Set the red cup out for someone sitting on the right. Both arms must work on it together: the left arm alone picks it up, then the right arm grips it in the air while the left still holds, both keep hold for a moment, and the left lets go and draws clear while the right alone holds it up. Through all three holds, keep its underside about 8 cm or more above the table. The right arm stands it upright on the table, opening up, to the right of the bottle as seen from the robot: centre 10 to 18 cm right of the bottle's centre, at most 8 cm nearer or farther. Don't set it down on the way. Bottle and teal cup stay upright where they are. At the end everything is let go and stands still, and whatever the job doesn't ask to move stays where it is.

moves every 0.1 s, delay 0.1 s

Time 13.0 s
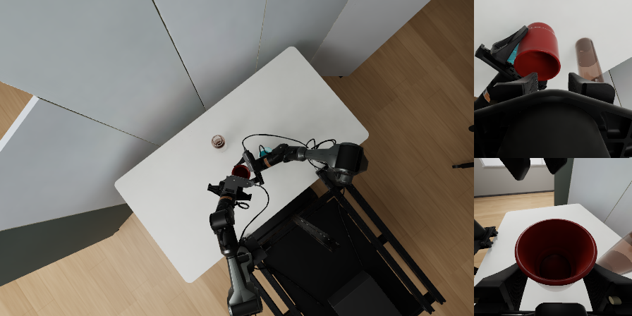C585 R504755253420547461458504591078 L500726247511585551402499522039

R502499521500505500490 L491488474502492502540
R504498533500508500490 L491490474502492502540
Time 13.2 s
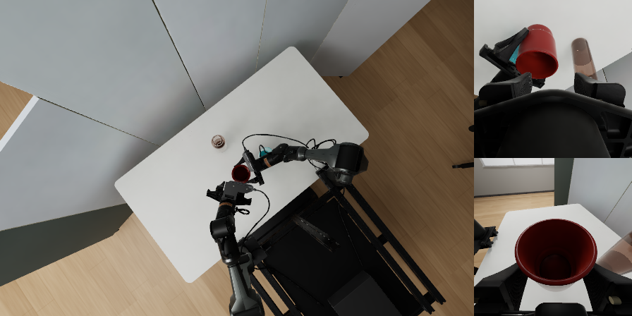C585 R504755254420546462459504591078 L499723243508584553402498518064

R505499540500510500490 L492491476502492502526
R506500542499512500490 L493493479501492502512
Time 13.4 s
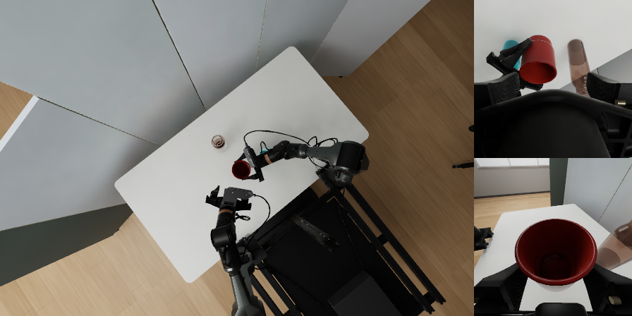C585 R505754260418546466463504593078 L498721239505583555401496515091

R506501541499512500490 L493495481501493502500
R506502541499512500490 L493497483501494502500
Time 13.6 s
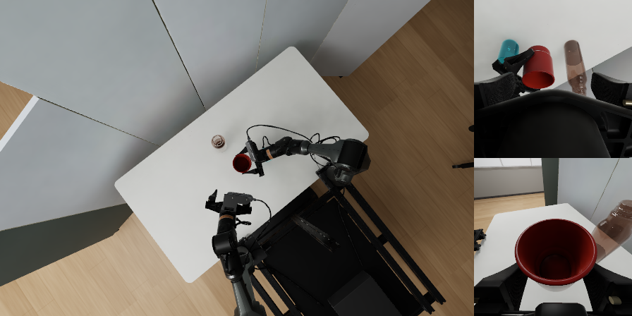C585 R506754267416546471469504595078 L497719235502582557401495511098

R505502543499513501490 L494498485501494501500
R505502543499513501490 L495500490500496501500
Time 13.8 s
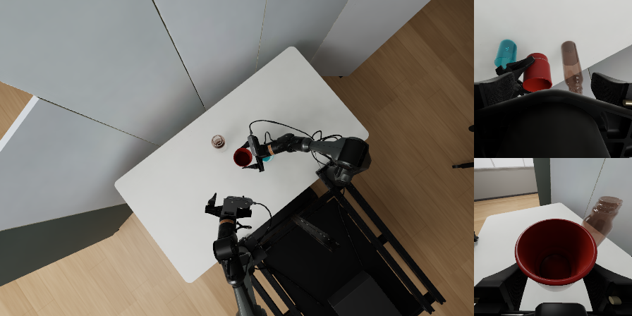C585 R506754273414546476475505597078 L497718233500582558401494508098

R505503543499514502490 L495501495499497501500
R504506543499514501490 L496502498
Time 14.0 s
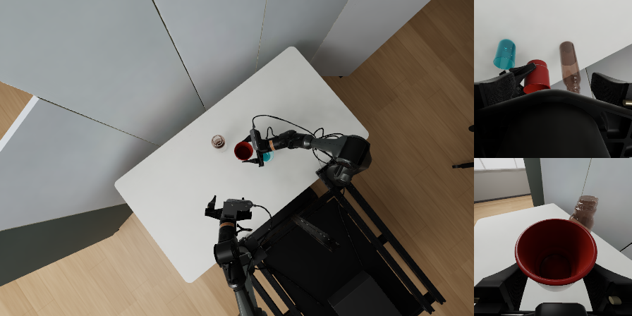C585 R507753281412544482483505598078 L496718231499581558400494507098

R502509543499514501490 L496502499
R500514543499515500490 L497502499
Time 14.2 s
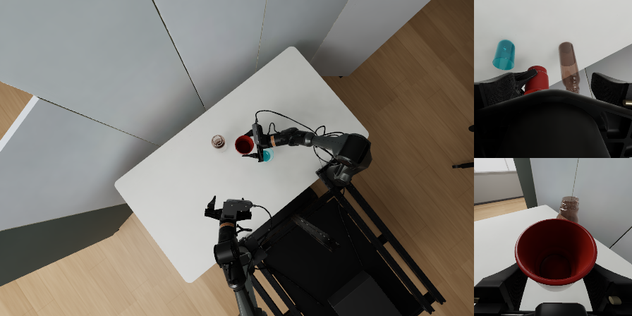C585 R508753287411543489490505599078 L496718231498581558400493506098

R498516543500516501490 L497502499
R495518543500516500490 L498502499
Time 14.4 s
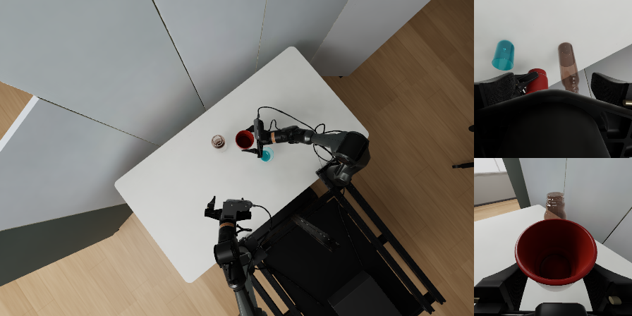C585 R508756293410543495498506600078 L496718231498582558400493506098

R493521542501516500490 L499501500
R493524539500515499490 L499501500
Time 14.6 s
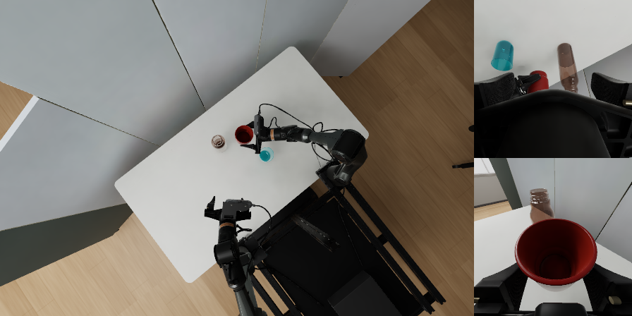C585 R507758300409542503506506600078 L496718231497582558400493505098

R495526536501515498490
R497526532500513498490
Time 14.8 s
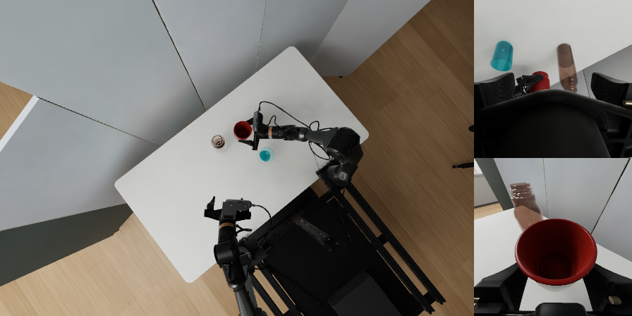C585 R506761305410542510514506599078 L495718231497582557400493505098

R499525528501512497490
R500518518501508498490
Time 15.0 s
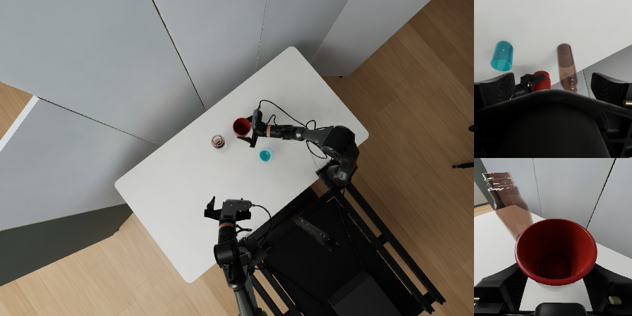C585 R505765310411543516521506598078 L495718231497582557400493505098

R501517515501506498490
R500516513500505498490
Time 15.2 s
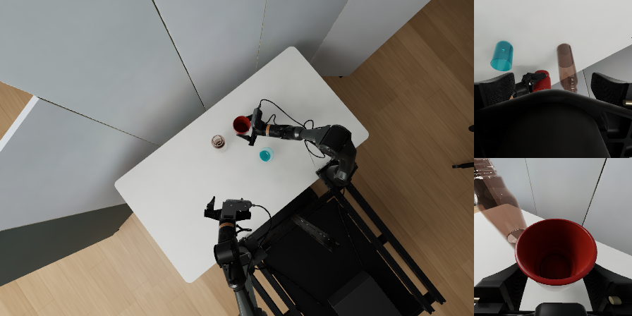C585 R506768312412544520525505597078 L495718231497582557400493505098

R500513511500504498490
R500512510500504499490
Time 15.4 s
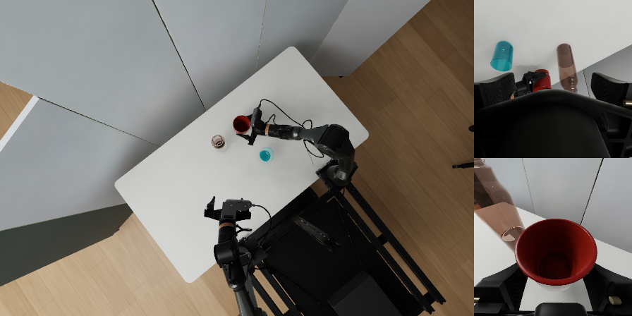C585 R506770314413545522527505596078 L495718231497582557400493505098

R500512509501503499490
R500511508501503499490
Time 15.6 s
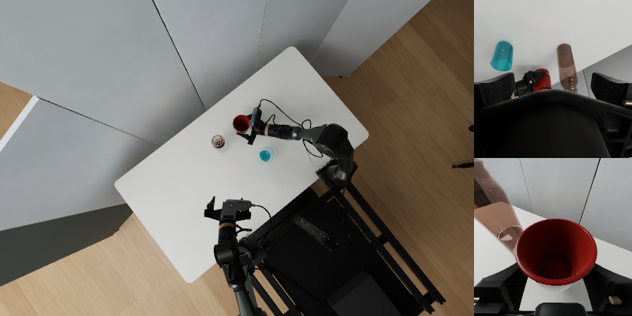C585 R506772315414545523529505596078 L495718231497582557400493505098

R500510507
R500510506
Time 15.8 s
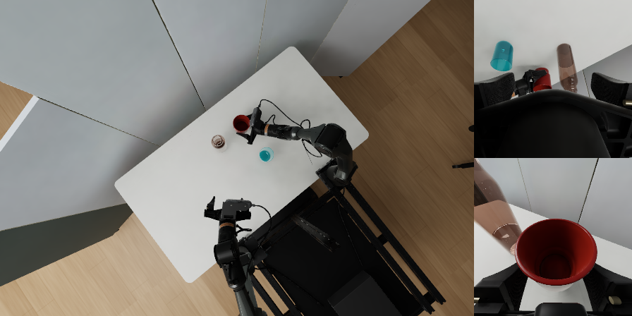C585 R506774315415546524530505595078 L495718231497582557400493505098

R500508506
R500509505
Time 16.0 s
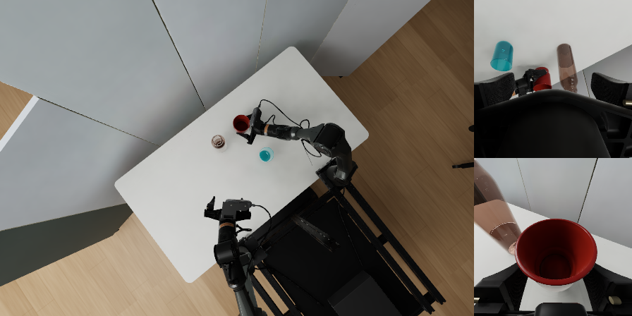C585 R506775316415546525530505595078 L495718231497582557400493505098

R500509506501502500490
R500507505
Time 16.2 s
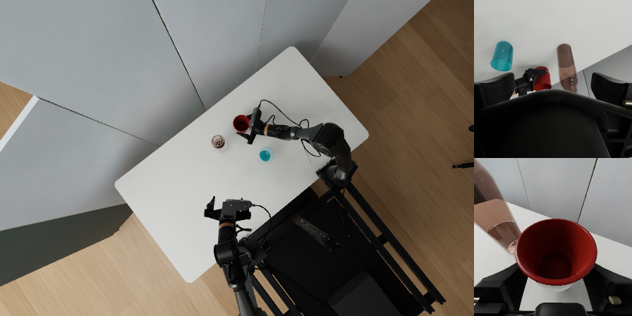C585 R506776316415546525530505595078 L495718231497582557400493505098

R500504504
R499502504
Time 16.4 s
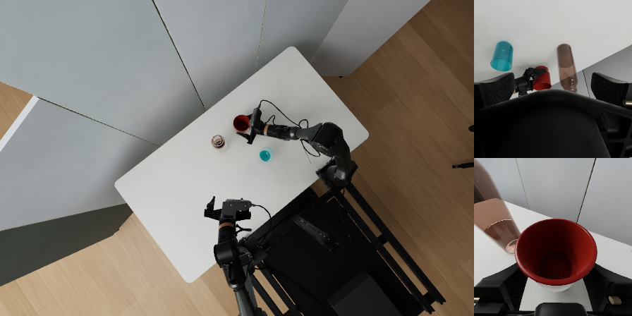C585 R506777316415546525531505595078 L495718231497582557400493505098

R499502503
R500502503
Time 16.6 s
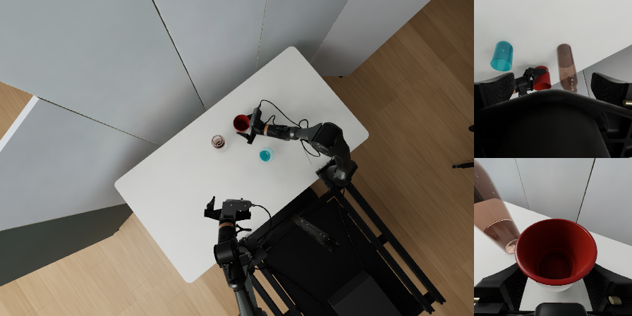C585 R506777316415546526531505595078 L495718231497582557400493505098

R500503503
R500502502
R500501502
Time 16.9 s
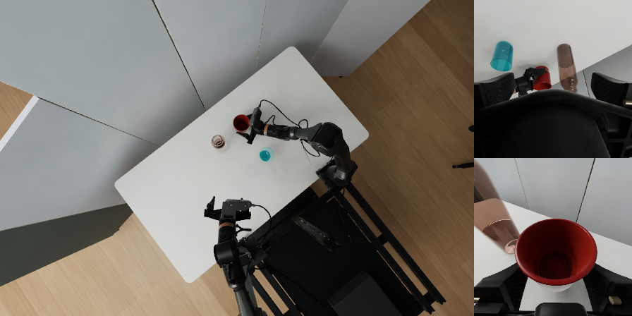C585 R506777317415546526531504595078 L495718231497582557400493505098

hold
hold
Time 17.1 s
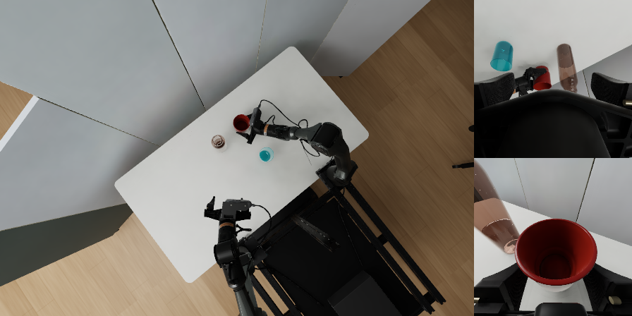C585 R506777317415546526532504595078 L495718231497582557400493505098

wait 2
R499505500
R499509500
R498511500
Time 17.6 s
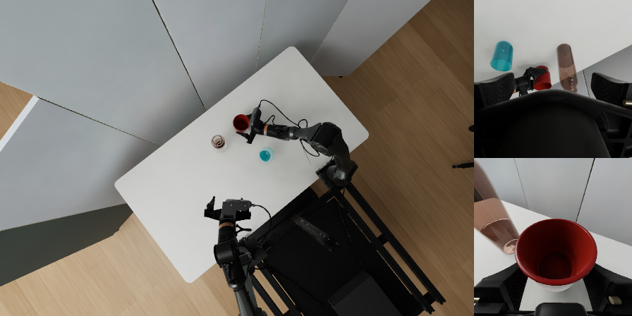C585 R506778317415546526532504595078 L495718231497582557400493505098

R499510499
R498508499
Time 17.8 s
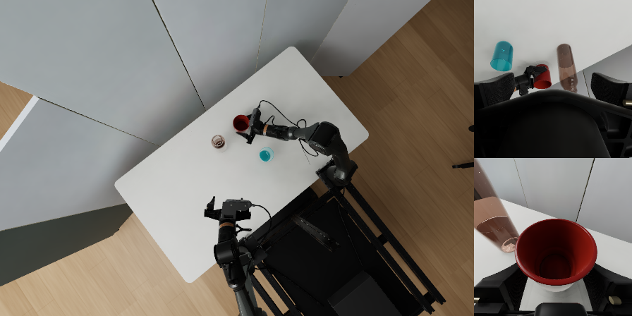C585 R506780317415546526532504595078 L495718231497582557400493505098

R498507499
R498506499
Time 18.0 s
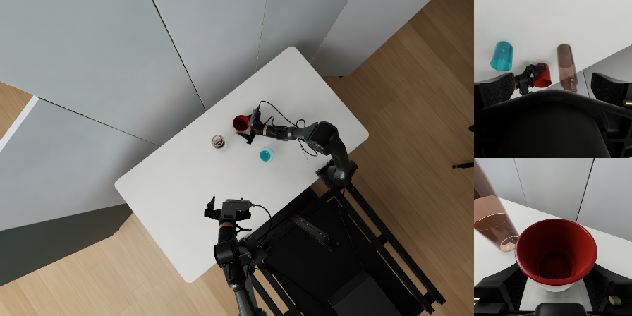C585 R506782317415546527532504595078 L495718231497582557400493505098

R499505499
R499503499500500500523
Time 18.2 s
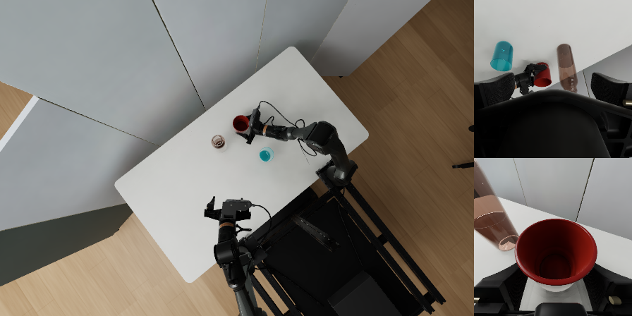C585 R506783317415546527532504595078 L495718231497582557400493505098

R499501499500500500523
R500500499500500500519
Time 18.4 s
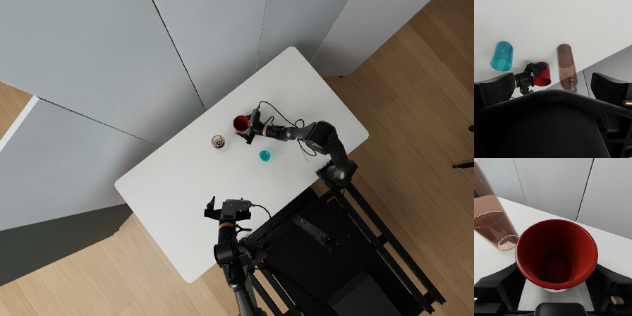C585 R506783318415545527532504595090 L495718231497582557400493505098

R501502498
R501502498
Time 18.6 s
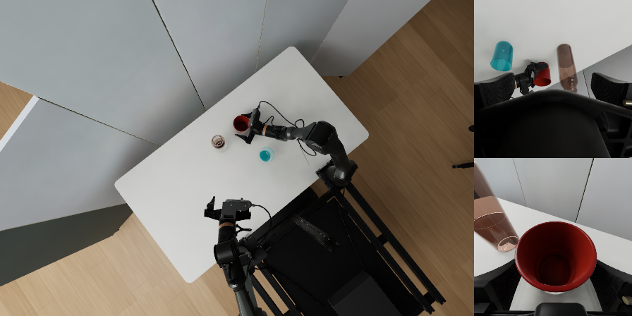C585 R505782318415545527532504595099 L495718231497582557400493505098

R501502498
R501502498
R506490496
R511478494499499499500
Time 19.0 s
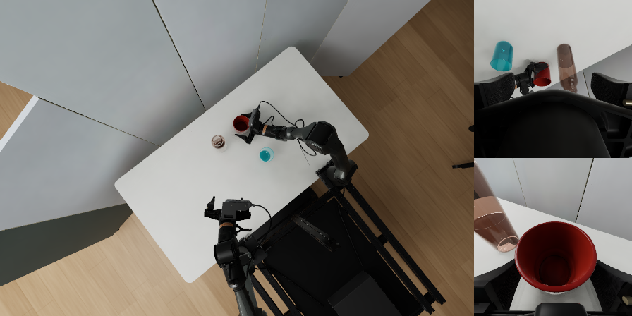C585 R505782318415545527532504595099 L495718231497582557400493505098

R517463490497498497500
R522453488496498496500
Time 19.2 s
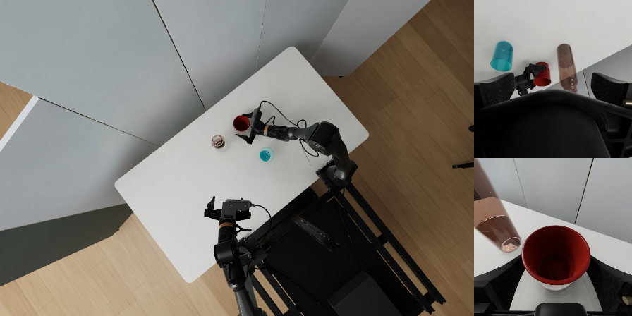C585 R507778317415545527532504595099 L495718231497582557400493505098

R527453488496498494500
R530457489497499492500
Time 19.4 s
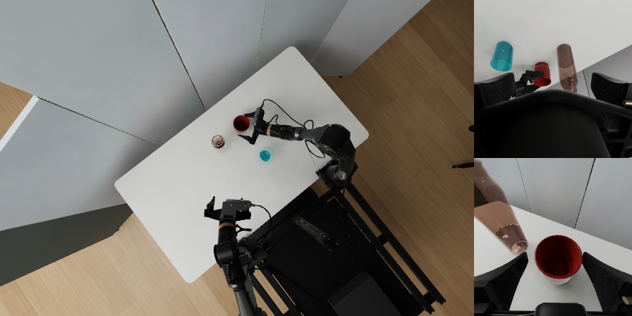C585 R510769315415546525530505595099 L495718231497582557400493505098

R529467493498501491500
R527475497499503491500
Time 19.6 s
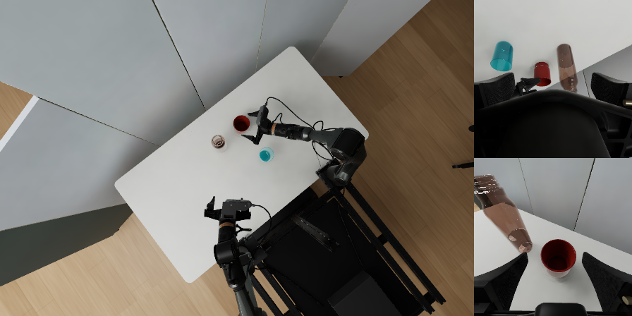C585 R514760313416549524530505595099 L495718231497582557400493505098

R519488500499502494500
R512498501499502496500
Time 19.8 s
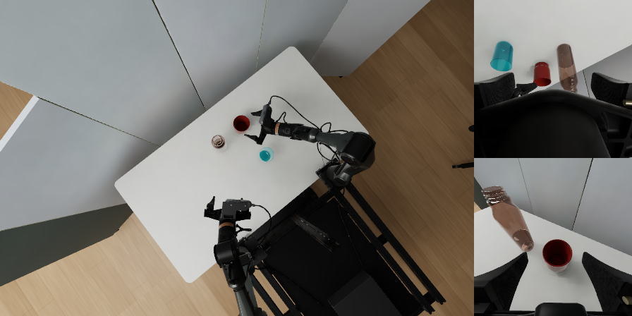C585 R517755312418552525531505595099 L495718231497582557400493505098

R507503500499501497500
R506504500
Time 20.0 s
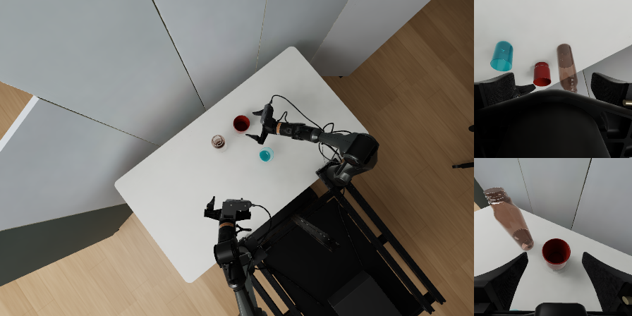C585 R518755313419553525532504595099 L495718231497582557400493505098

R505503500
R504502500
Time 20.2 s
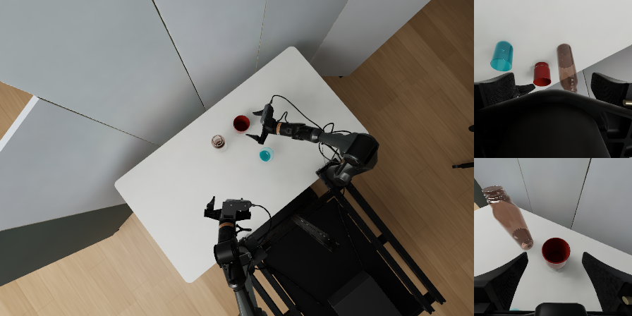C585 R518755313419553525532504595099 L495718231497582557400493505098

R503502501
R502501501
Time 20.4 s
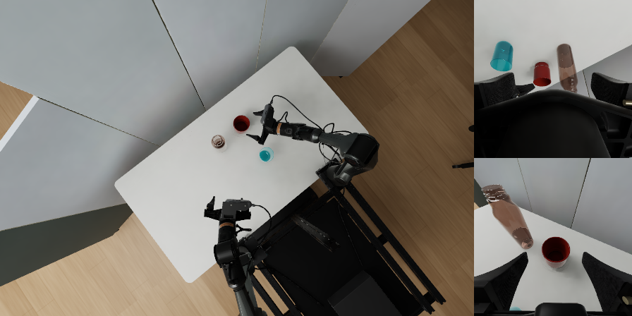C585 R519755312420554525532504595099 L495718231497582557400493505098

hold
hold
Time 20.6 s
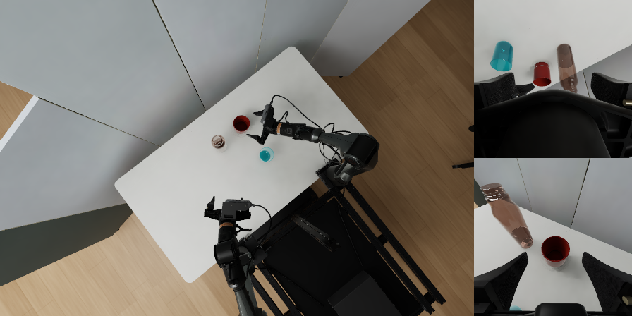C585 R519756313420554525532504595099 L495718231497582557400493505098

hold
hold
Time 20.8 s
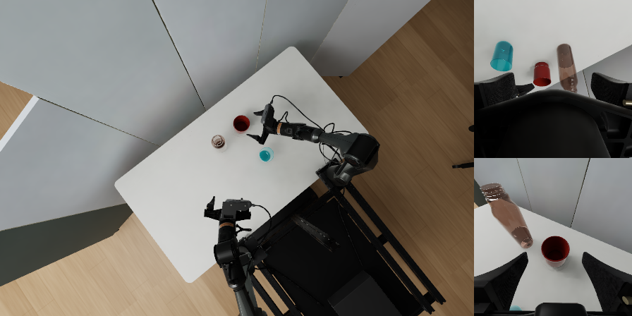C585 R519756313420554525532504595099 L495718231497582557400493505098

hold
hold
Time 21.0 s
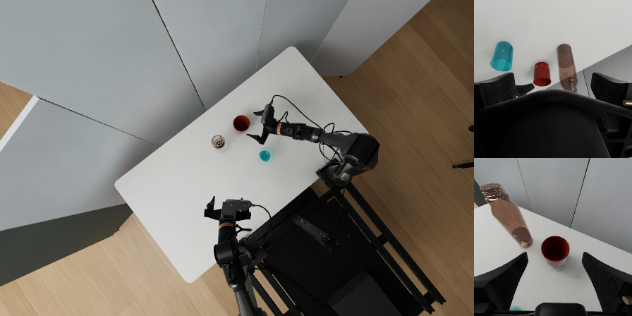C585 R519756313420554525532504595099 L495718231497582557400493505098

hold
hold
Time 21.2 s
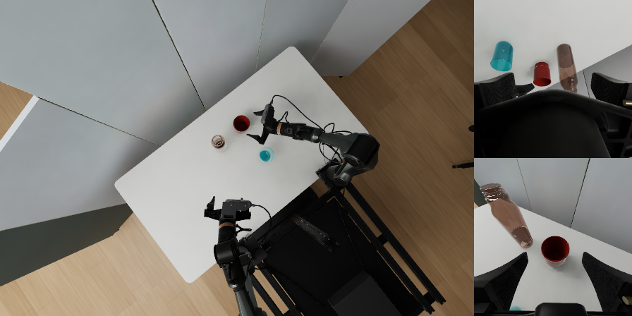C585 R519756313420554525532504595099 L495718231497582557400493505098

hold
hold
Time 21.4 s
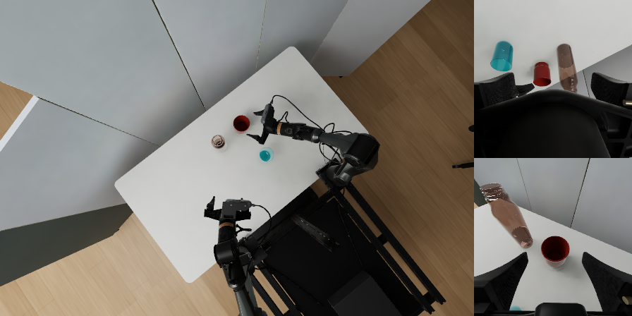C585 R519756313420554525532504595099 L495718231497582557400493505098

hold
hold
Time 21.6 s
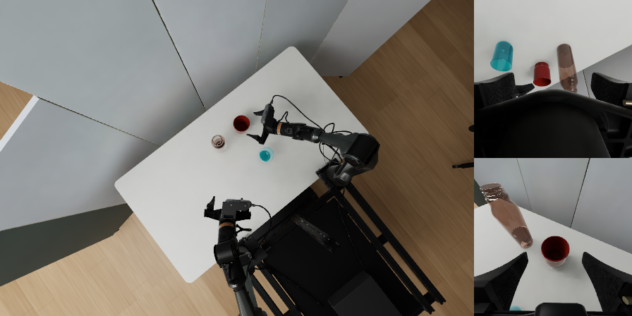C585 R519756313420554525532504595099 L495718231497582557400493505098

hold
hold
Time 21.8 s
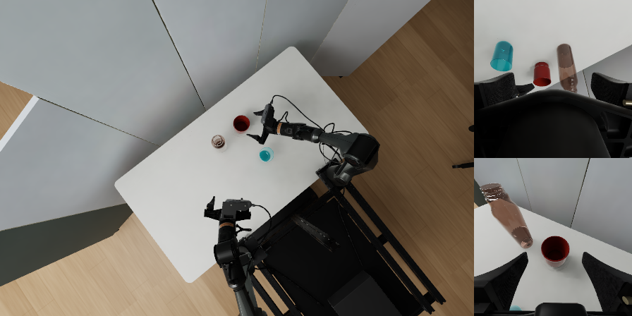C585 R519756313420554525532504595099 L495718231497582557400493505098

done
